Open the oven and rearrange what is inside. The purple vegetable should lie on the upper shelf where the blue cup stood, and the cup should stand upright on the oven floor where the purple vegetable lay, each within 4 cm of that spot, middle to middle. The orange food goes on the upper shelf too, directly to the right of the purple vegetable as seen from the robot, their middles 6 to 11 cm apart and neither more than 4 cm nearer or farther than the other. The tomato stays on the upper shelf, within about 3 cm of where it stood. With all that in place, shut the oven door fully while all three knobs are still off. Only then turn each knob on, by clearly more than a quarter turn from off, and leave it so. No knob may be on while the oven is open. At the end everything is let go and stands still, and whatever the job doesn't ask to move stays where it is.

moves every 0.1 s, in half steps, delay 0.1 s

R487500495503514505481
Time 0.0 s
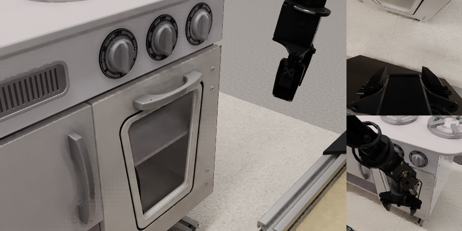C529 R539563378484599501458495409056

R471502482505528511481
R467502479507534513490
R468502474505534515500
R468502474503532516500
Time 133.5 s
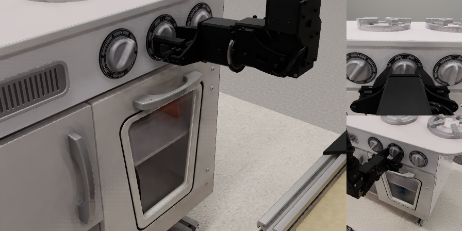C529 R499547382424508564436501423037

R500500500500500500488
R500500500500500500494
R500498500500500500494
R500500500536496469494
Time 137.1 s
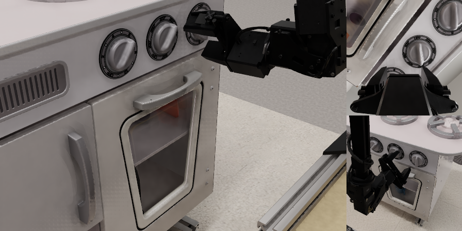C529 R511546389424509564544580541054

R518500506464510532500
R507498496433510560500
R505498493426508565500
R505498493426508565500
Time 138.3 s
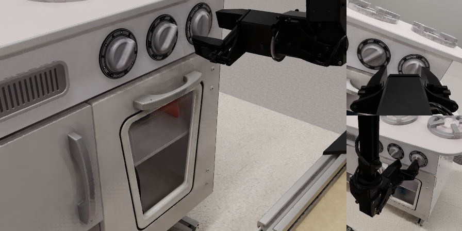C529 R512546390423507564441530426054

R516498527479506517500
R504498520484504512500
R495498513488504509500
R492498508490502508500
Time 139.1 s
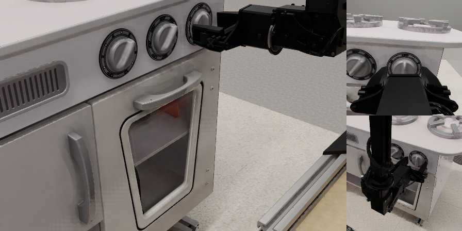C529 R512547396424508565436506424054

R495498503493502506500
hold
hold
hold
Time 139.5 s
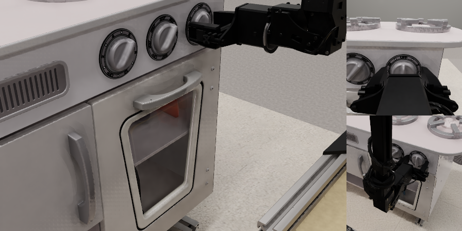C529 R511547397424507565435502424054

hold
hold
R502500498498500500494
R502500498498500498494
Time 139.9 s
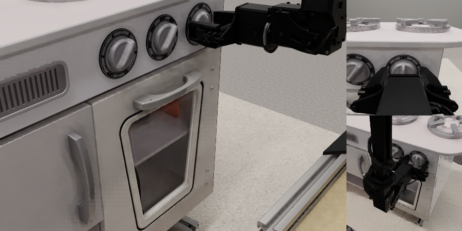C529 R511546398424507565435501424052

R502500500500500500488
R500500500500500500488
R502502500500500498488
R500500500500500500488
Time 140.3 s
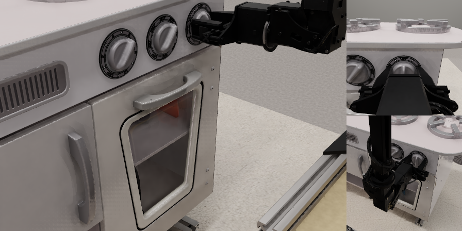C529 R511546397424507564436501423038

R500500500500500500488
R500500498500500500494
R500502500500500500494
R500500500536496469494
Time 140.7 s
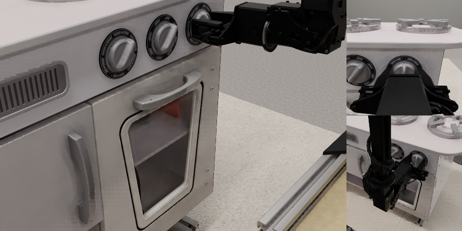C529 R511546397424507564436501423038

R500502500571492439504
R500500500583490429500
R500500500581490429500
R500500500581492431500
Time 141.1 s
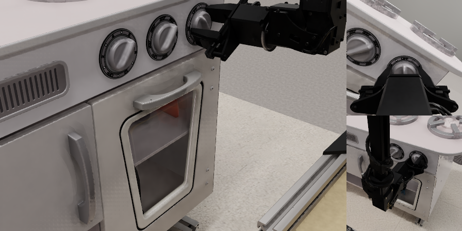C529 R511546397424508564453560436038

R500502500583492431500
R500500500583490431500
R502500500583490429500
R502500500581492431500
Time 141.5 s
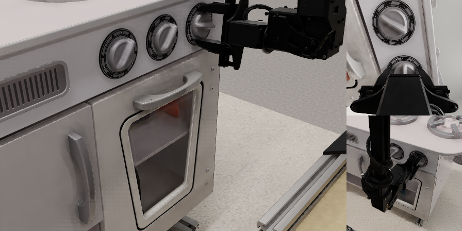C529 R511546397424509564507600495038

R500498500583490431500
R500500500583490431500
R502498502583492432500
R502498500547494463500
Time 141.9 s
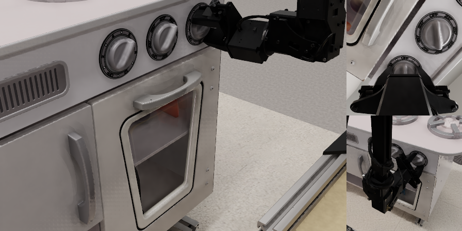C529 R511546397425509566553568551038

R500498500511498494500
hold
hold
R502500500504500499518
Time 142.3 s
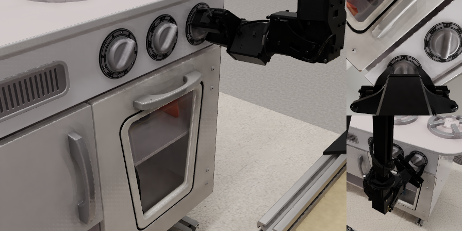C529 R511546397425509565554564554038

R503498497504500499518
R515502482494500493512
R527504472489500488500
R525504464488500484500
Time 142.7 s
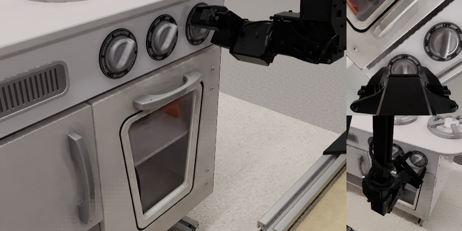C529 R513546395425511565556563554054

R515504466488500484500
R510504469489500486500
R504502481494498493500
R502500483497498495500
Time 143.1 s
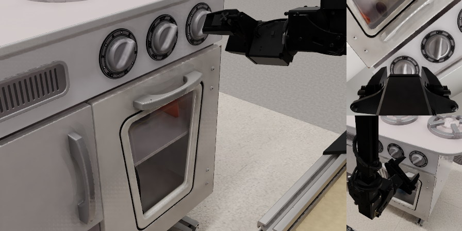C529 R516547390426521564561561550054

R505504485494500493500
R504502483492500492500
R503502487494502493500
R501500487497500495500
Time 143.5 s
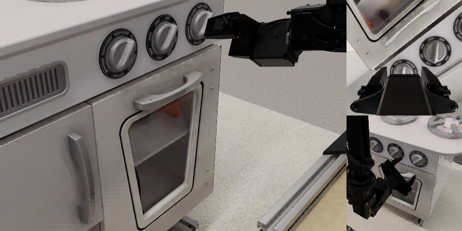C529 R516547387427527563564560548054

R503502487495500495500
R505502487495502495500
R504502491
R501502496
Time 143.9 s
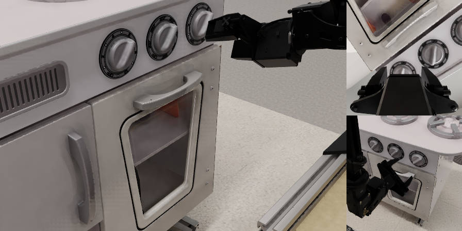C529 R516548385428531563566559547054

hold
hold
hold
hold
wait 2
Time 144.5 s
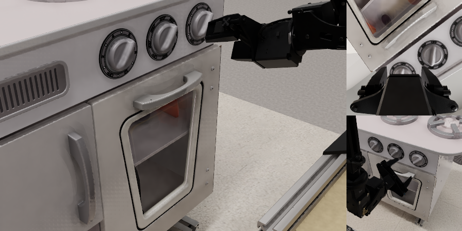C529 R516548385428531562566559547054

hold
hold
hold
hold
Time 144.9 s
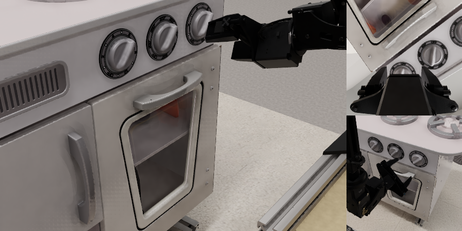C529 R517548385428531562566559546054

hold
hold
hold
hold
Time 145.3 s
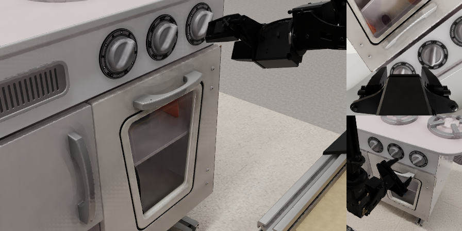C529 R517548385428531562566559546054

done
